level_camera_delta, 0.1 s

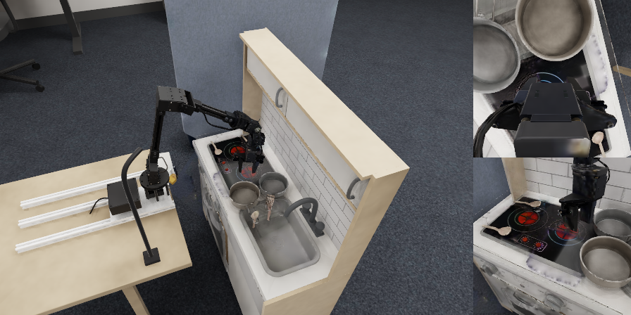R 36 801 754, -14 98 -13, -99 -14 0, 42. Camera 864, 0 71 71, 100 0 0

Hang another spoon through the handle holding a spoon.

R478500525517493502501
